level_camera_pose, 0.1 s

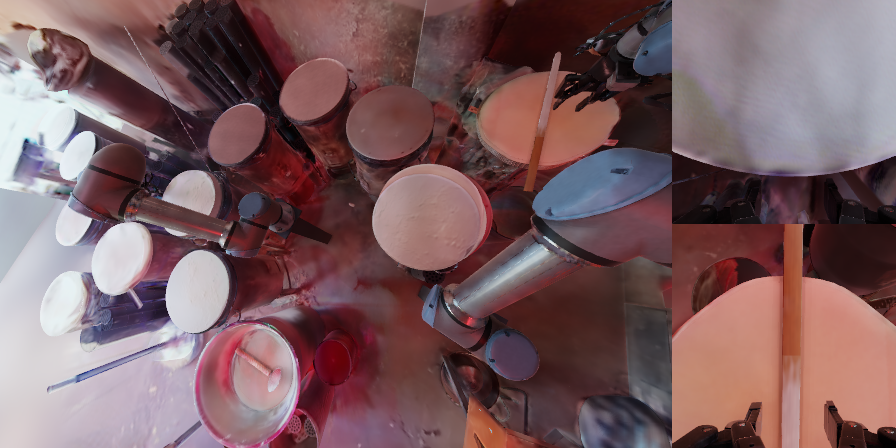R 594 670 490, 0 100 0, -94 0 33, 53. L -1270 786 376, -11 99 4, -17 2 -99, 53. Camera 1595, -23 95 20, 97 24 0
R648668373500600500406500533053 L182696344489599504483502401053

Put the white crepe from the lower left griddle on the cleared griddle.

R648668373500600501406500533052 L187696343484599504483502401053
